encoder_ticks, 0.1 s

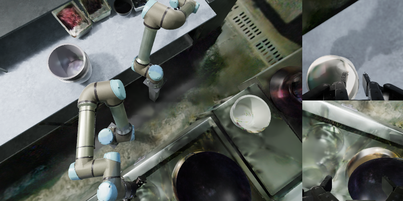R joints 45 -126 111 -96 -70 -40, 379 -365 412, 48 2 -88, 1 100 3, 88. L joints 188 -59 89 -125 -98 -32, -186 963 76, 12 9 -99, -76 -63 -15, 32. Camera 225 -61 1348, -11 14 -98, 80 60 0
2557,610,3315,957,1255,1596,88,4183,1380,3062,622,936,1686,32

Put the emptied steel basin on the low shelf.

2557,610,3315,957,1255,1596,88,4186,1366,3058,636,935,1688,38
